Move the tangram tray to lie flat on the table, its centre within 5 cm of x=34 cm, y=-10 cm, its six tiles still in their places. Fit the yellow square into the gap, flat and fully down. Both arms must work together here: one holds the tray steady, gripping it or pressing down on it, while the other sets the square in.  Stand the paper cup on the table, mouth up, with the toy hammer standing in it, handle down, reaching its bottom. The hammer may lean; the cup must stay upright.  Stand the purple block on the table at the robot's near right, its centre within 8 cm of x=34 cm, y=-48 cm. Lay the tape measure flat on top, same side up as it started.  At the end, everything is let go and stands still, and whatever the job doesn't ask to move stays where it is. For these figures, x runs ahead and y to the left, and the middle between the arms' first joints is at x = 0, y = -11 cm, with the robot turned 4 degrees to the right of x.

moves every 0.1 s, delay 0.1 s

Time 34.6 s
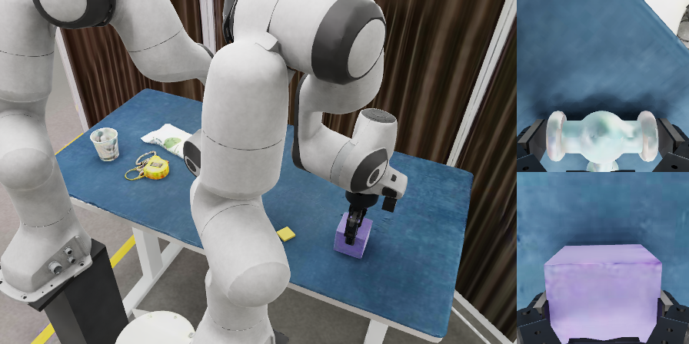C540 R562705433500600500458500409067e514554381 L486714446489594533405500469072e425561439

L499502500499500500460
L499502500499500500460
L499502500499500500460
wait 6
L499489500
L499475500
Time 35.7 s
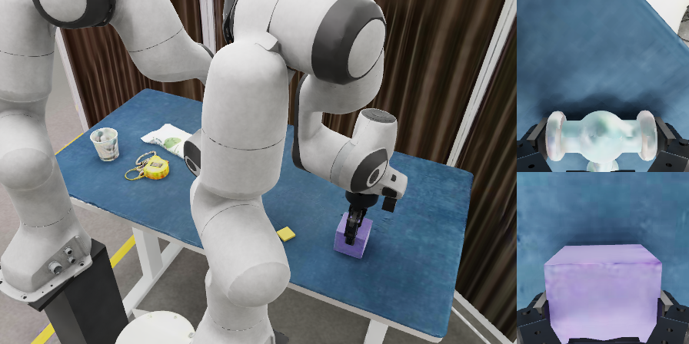C540 R562705433500600500458500409067e514554381 L486713446489594533405500469072e422560438

R500499500500500500518 L495464507496500499490
R500499500500500500518 L490464512493500498490
R499499500500500500518 L487470517490499497490
R499499500500500500513 L492483510494500498490
L491484509494500498490
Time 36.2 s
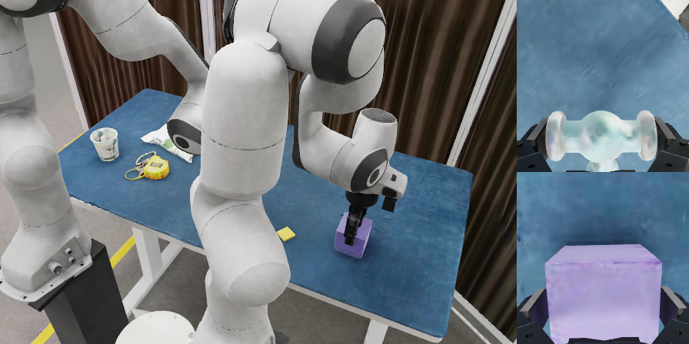C540 R562705433500600500458500409085e514553381 L483697452493597523405501468072e407553431

R500498499 L488484512492500498490
R500497499 L483476525490500497490
R499498499 L487483518495500498490
R499491499 L488488511494501498490
R499484500 L486488515492501497490
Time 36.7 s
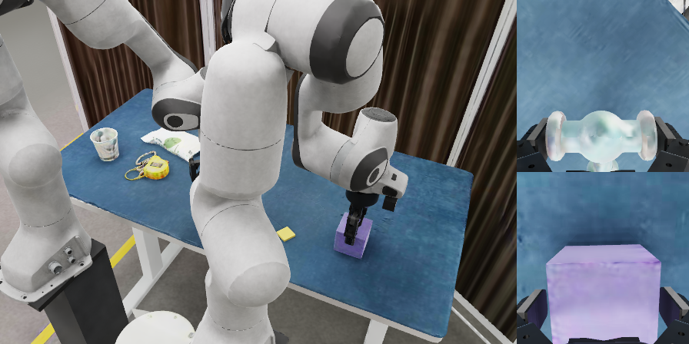C540 R562704433500600500458500409085e512553380 L477690459495599512405500469072e396550426

R499478499 L479481527490500496490
R498486499 L485486517494500498490
R489490500500503500500 L487490511494500498490
R482489502500507500500 L485489515492500497490
R476482504500508500500 L476484526490500496490
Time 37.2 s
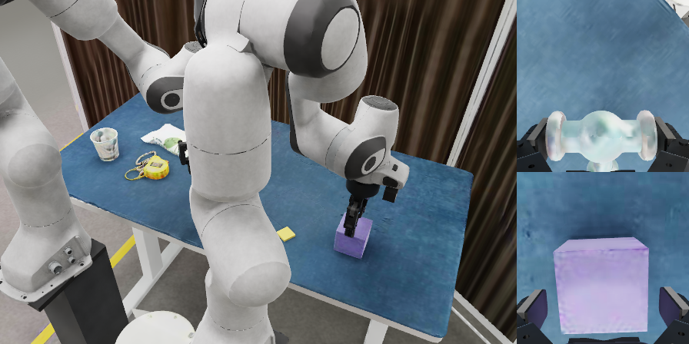C540 R559697433500600500453500412085e503551378 L469684470500600498405500468072e389549423

R484486502500505500500 L484488517494500497490
R481495502500506501463 L486492512494500498490
R473502503500510501463 L483492514493501497490
R463500507500511500466 L474487524490500496490
R476497504500507499475 L483489517494500497490
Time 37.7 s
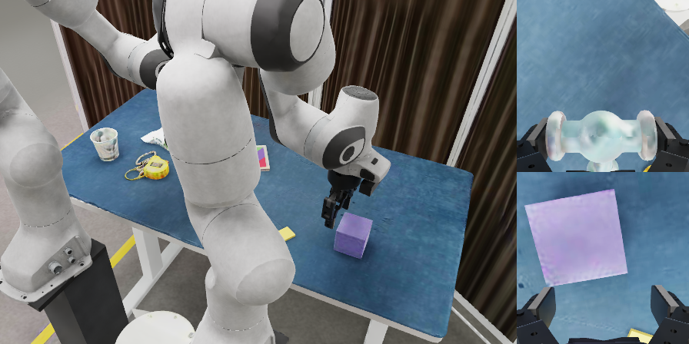C540 R546693436500600500440500420064e493550375 L458678481506599485406500467072e383549424

R479500502500507499484 L485492511494501498490
R475504503500510501493 L482492514493500497490
R464506506500510500500 L471489522490500496490
R476502504500506499500 L481492517494500497490
R482506502500507499500 L486494510494500498490
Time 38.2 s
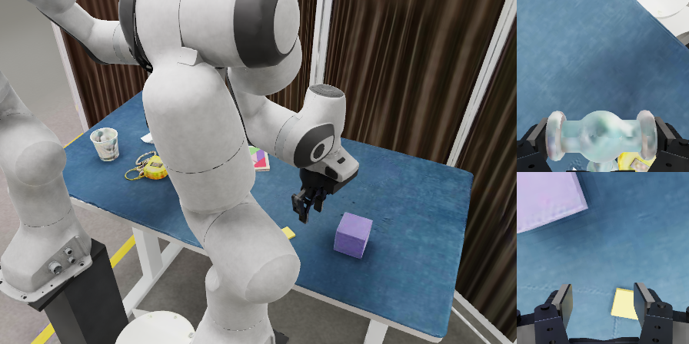C540 R533695438501600500430500429048e486550374 L447673489510596473406500467072e380549425

R479511503500510500500 L482495512493500497490
R469516505500510500500 L470491521490500496490
R479510504500507500500 L479492516494500497490
R490510502500505500500 L485494510494501498490
R496513501500506500500 L481495511493501497490
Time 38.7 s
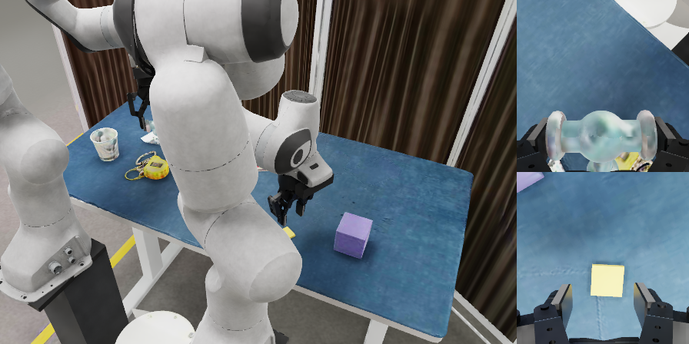C540 R524699440500600499420500440048e487550376 L437671495513592462406500467072e381549430

R492518501500506500500 L468493518491500496490
R495512501500503500500 L478494514494500497490
R499504500 L483495508494501498490
L479495510493501497490
L466494517491499496490
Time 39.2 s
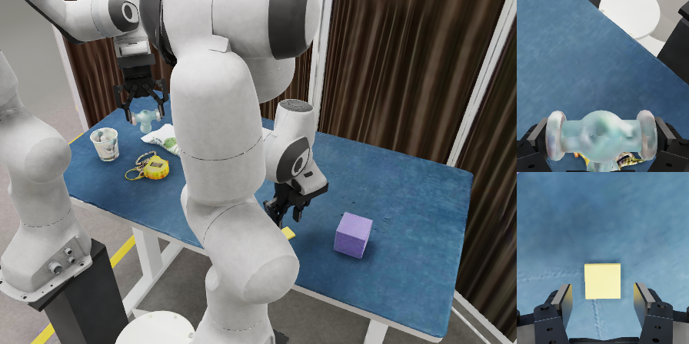C540 R521704440500600500417500444048e492551380 L424668501517585450406499467072e383550436

L478495513494499497490
L484496508494501497490
L480496509493501497490
L465495514491499496490
L477496511495500497490
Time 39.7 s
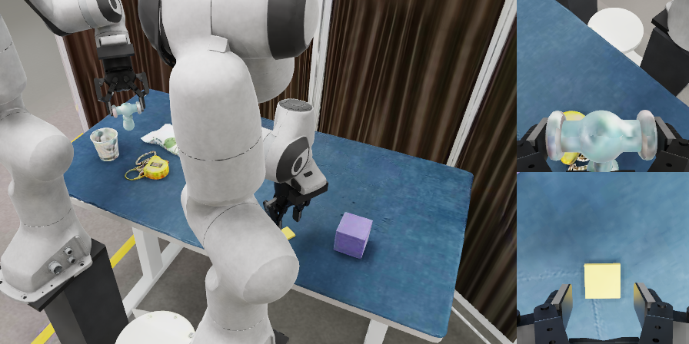C540 R521704440500600499417500444048e492551380 L409666508522577440406499466072e386552445

L483497507494501497490
L482498506494501497490
L473498509493499496490
L479498509495499497490
L491497504496500498490
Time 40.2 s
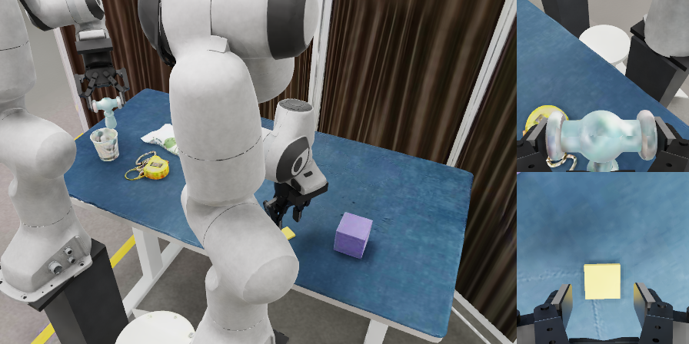C540 R521704440500600499417500444048e492551380 L397665511525569432406499465072e389555455

L493500504497501498490
L491501503498500498490
L491501503498500498490
L494500503
L495500503498500498490
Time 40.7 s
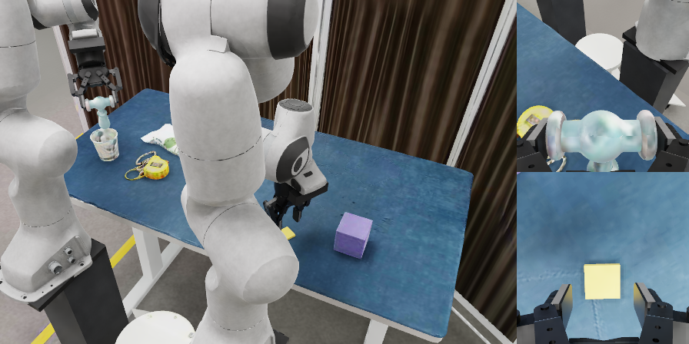C540 R521704440500600499417500445048e492551380 L393666512525566429406499466072e390557460

L493501503
L493500502498500498490
L497500502
hold
hold
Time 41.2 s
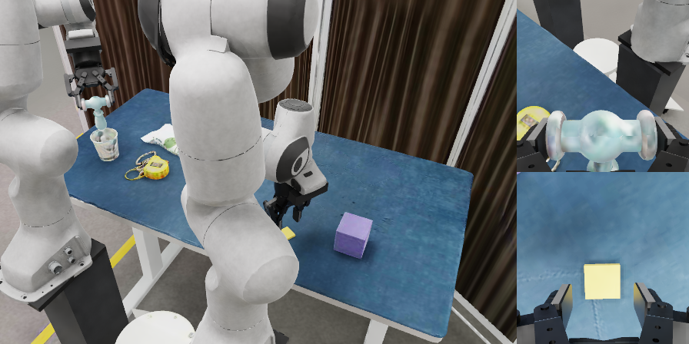C540 R521704440500600499417500445048e492551380 L391666513526564427406499466072e390559463

hold
hold
R500510500 L500512500
R500520500 L500524501
R499524501 L500535502
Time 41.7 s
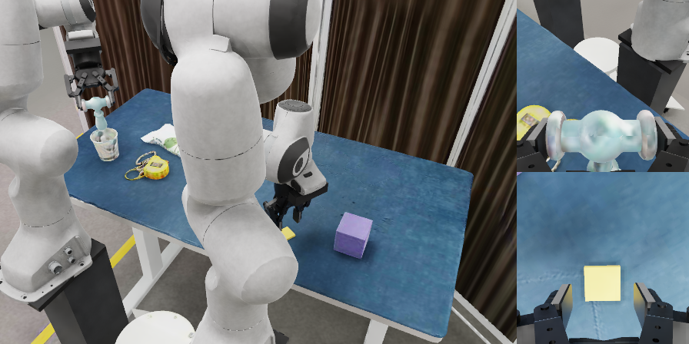C540 R521707440501600499417500444048e496551382 L390670513526564427406500466072e391560465

R500520501 L501533502
R502509502 L501518502
R500503502 L500514502
R498500502 L499514502
L500518502
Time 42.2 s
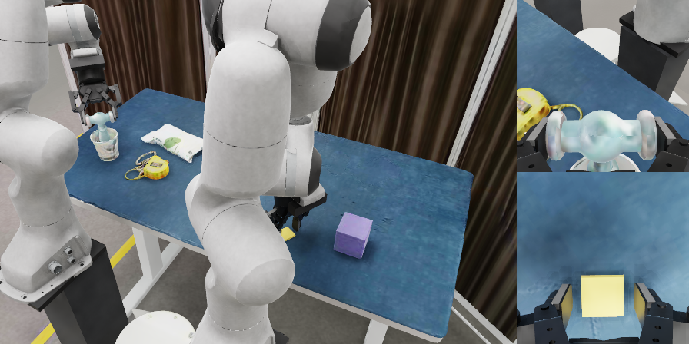C540 R521713440500600499417500444048e510554386 L390681514526564427406500466072e393564471

R500500500500501500460 L501515501
R500500500500501500460 L501510502
R500500500500500500460 L500508502
R499501500500500500464 L500506501
R498501499500500501473 L500506501
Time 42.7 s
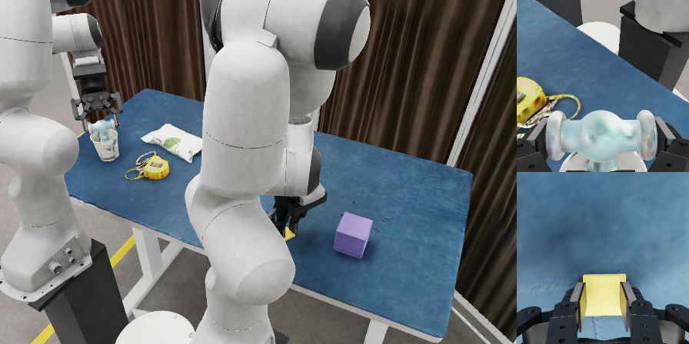C540 R522712440501600499417500445019e509554386 L390687514526563427406500466072e394566474

R498501499500500501481 L500506501
R498502499500500501490 L500509501
R499502500 L501509501
R499502500 L501505501
R499502500 L500502502
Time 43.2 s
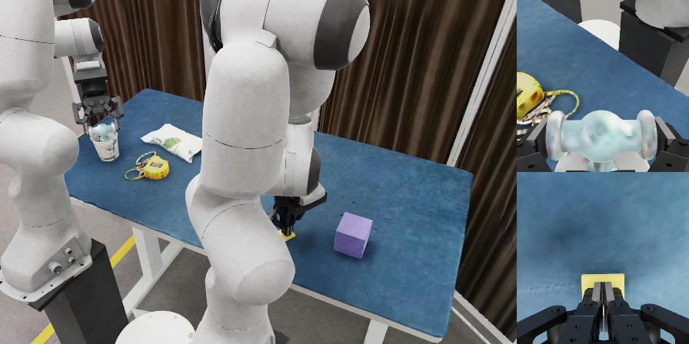C540 R521712440500600500417500445001e509554386 L390689514526563427406500466072e394568476

L500502501
L500502501
hold
hold
hold
hold
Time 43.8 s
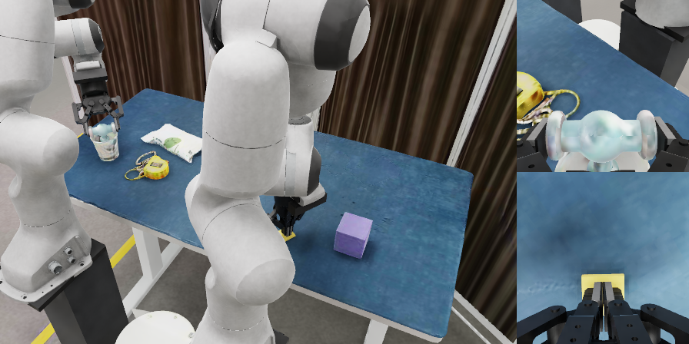C540 R521712440501600500417500445001e509553386 L390689514526563427406500466072e394568476

hold
R499499500 L500501501500500500514
R499496500 L500501501500500500513
R499496500500500500540 L500500502500500500513
R500496499500500499540 L500499502500500500507
R499499500500500500540 L497488510
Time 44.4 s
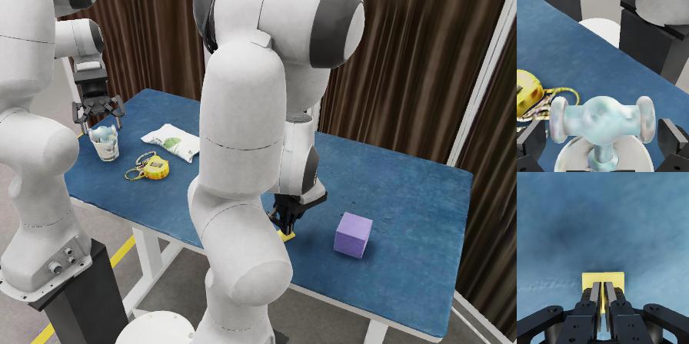C540 R521711440500600500417500445013e507553385 L390690515526564428406500466085e394568476

R499500501500500500536 L493479518
R500501501500500500527 L496471524500499501500
R500502501500500500519 L502471523500498501500
R499502501500500500511 L507473520500497501500
R499502502 L519481515501496501500
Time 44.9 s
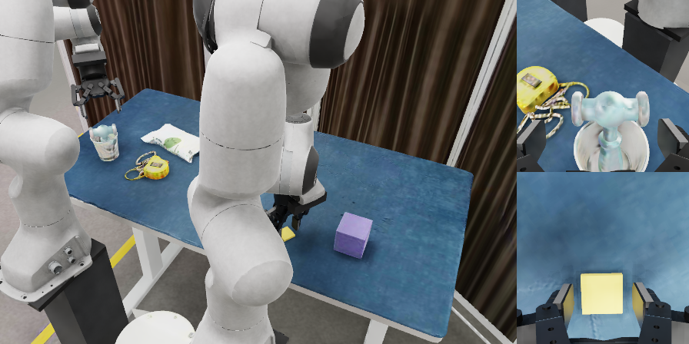C540 R521712440500600499417500445048e508553385 L390678526528565429407500464085e394568476

R499503501 L528489512502495502500
R500504501 L537494508502495502500
R500503501 L524496505501497502500
R500502502 L521498503501497501500
L526501503502495501500
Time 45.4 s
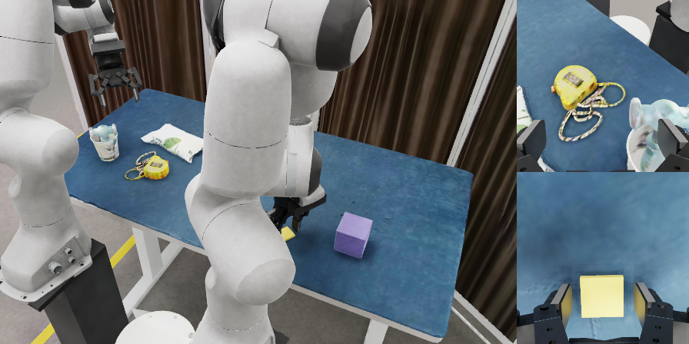C540 R521713440500600499417500445048e510554386 L403675531531568433410499457085e396567474

R499502501 L538503503503495502500
L526501500502497502500
L523502500502496501500
L525503500502495501500
L537505499503495502500
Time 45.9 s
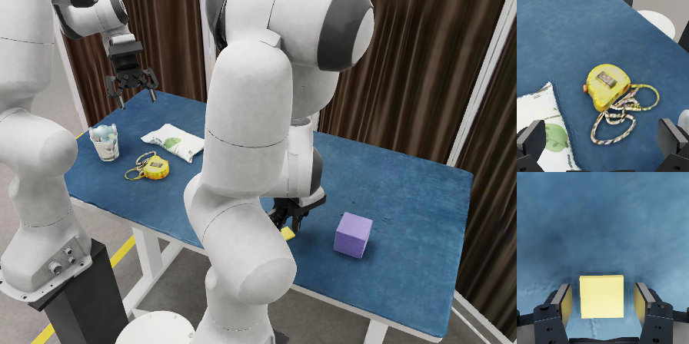C540 R521713440500600499417500445048e511554387 L418678532535571439414499450085e398566472

L527503498501497502500
R500500500500500500460 L523504499501496501460
R500500500500500500460 L523505500502495501460
R500500500500500500460 L536508499503495502460
R500500500500500500464 L527505497502497502460
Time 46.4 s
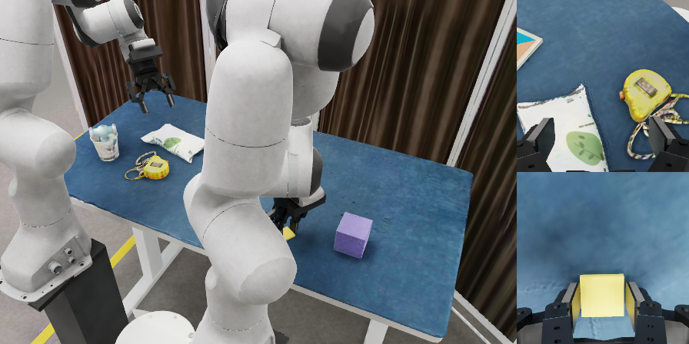C540 R521713440500600499417500445031e511554387 L434682532536575444417498444063e402565470

R500500500500500500469 L522505498502497501460
R500500500500500500469 L524506499502495501469
R500500500500500500469 L536509497502495502478
L527506496502497502487
L522506498502497501500
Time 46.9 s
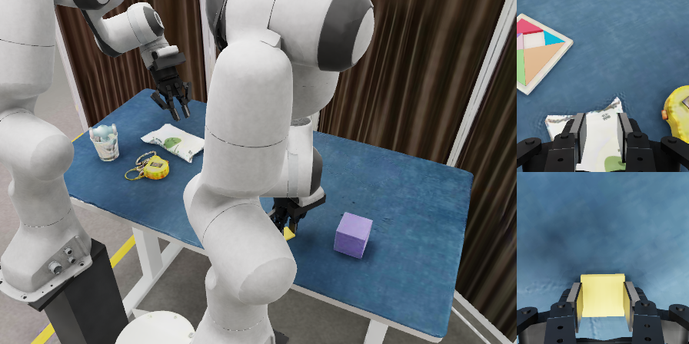C540 R521713440500600499417500445031e511554387 L449686531537578449421498439022e406565469

L523508499502495501500
L535511497502495502500
L526509496501497502500
L522508498501497501500
L523508500502495501500
